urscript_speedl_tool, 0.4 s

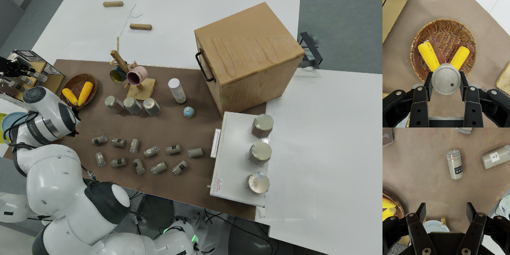R -713 731 326, -35 94 5, 2 6 -100, 68. L -1005 645 629, 20 94 29, 90 -29 32, 40. Camera 936, -16 92 36, 98 17 0

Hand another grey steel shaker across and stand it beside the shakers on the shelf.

speedl(in_tool([0.040, 0.025, 0.112, -0.12, 0.39, -0.23]), a=5) # right
rq_move(58) # right
speedl(in_tool([0.199, -0.181, 0.042, 0.50, 0.24, 0.04]), a=5) # left
rq_move(254) # left
